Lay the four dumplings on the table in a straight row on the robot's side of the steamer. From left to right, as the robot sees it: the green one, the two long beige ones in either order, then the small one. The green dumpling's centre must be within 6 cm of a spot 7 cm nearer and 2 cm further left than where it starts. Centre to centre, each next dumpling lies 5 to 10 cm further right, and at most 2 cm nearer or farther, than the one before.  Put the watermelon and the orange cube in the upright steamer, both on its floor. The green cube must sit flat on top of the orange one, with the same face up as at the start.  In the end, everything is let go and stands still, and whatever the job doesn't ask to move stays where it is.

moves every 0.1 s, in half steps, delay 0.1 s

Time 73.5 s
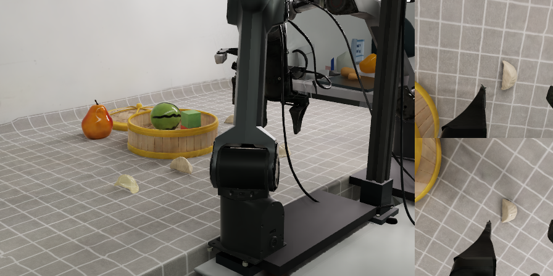C517 R524587624477597505518500598075 L544587553515597519580500439080

hold
R496520499498502502493 L502522500500502502490
R490538501498504502493 L506540501500504502490
R486552502500504502488 L508554501500506502489
R484560502500506502492 L507558505500506502493
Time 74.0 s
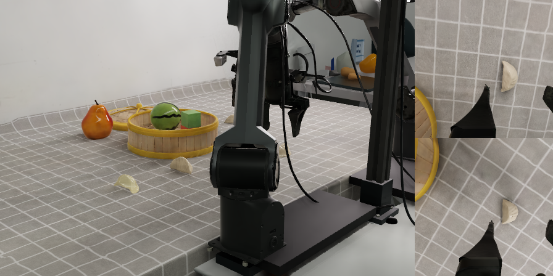C517 R524589625477597505519500598067 L545590552515597518579499438069

R484556498500504502491 L507552509502506500492
R484550496500502502494 L507546511502504500495
R484542496500500502494 L507538511
R485536494 L507534509
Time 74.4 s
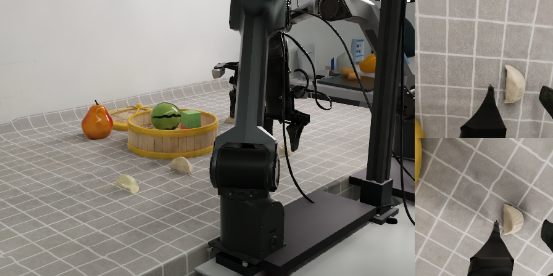C517 R523598626478597505521500598056 L546598553515597517577499436061

R487532492 L505528509
R487528492 L503524506
R489518493500498502460 L501516504502500498460
R491512493500498502460 L502510502502500498460
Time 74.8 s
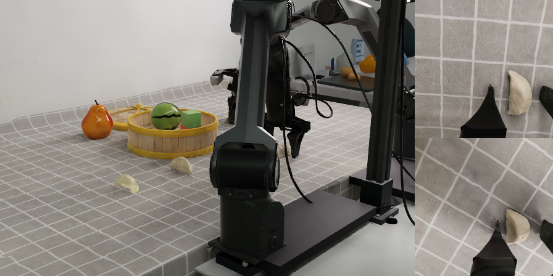C517 R522602626478597505521500598047 L547602554515597517577500436054

R493506491499500504460 L500510500500500500460
R493504493500500502478 L499508496498500500473
R495502493500500502482 L497506496498500502479
R495500493500500502482 L497504496498500502479
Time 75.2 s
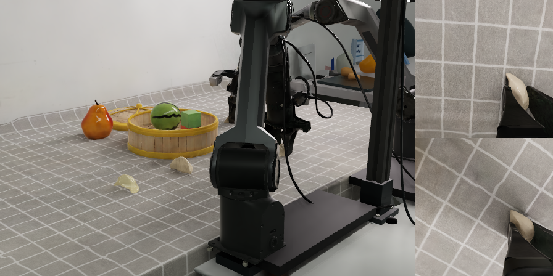C517 R521602626478597505521500598018 L547602555516597519576500436022

R497480494499500504482 L497490496498500502479
R497462494 L497476494
R497434492501508504490 L497454496
R496408487499516504490 L496436498500498500490
R493396475501520504490 L490418499502494500490
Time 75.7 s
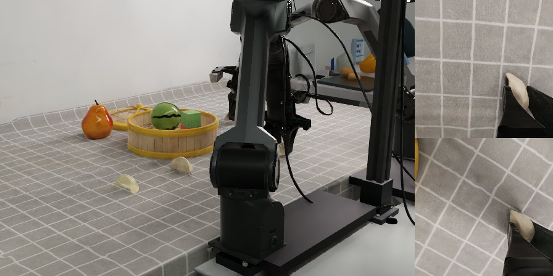C517 R521598625477597506523500597018 L547599554516597516576498435021

R491394461501520504490 L486410498504492501490
R492428465502514502490 L486434498504494501490
R495458479502508502490 L488460500
R499480492 L490482503
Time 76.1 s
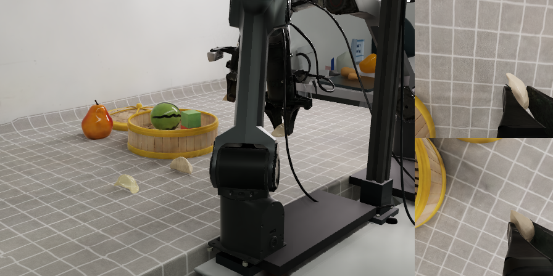C517 R520585621476597508533501594018 L547589553516597517577498436021

R502486498 L490488503
R502488500 L489488505
R502488498 L489488505
R500488498 L491490505
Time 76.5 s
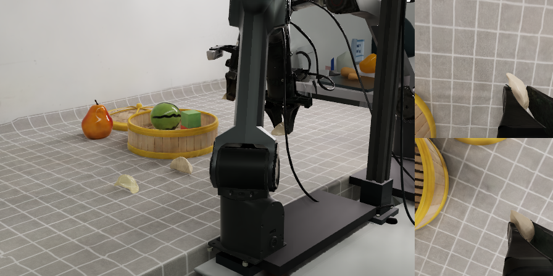C517 R519584620476597508534500594018 L547588553516597517577498437021

R500492498 L496492503
L498496502
hold
hold
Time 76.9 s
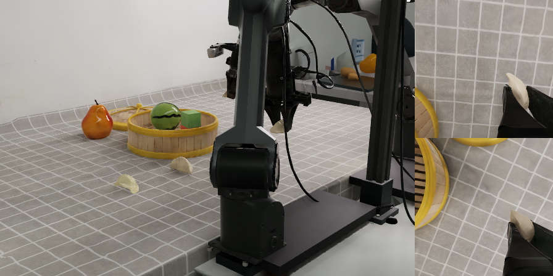C517 R520583620476597509534500594018 L546587553515597518578499437021

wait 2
L479500489500490502490
L459500477498482502490
L440500468498474500490
L432502467500470500490
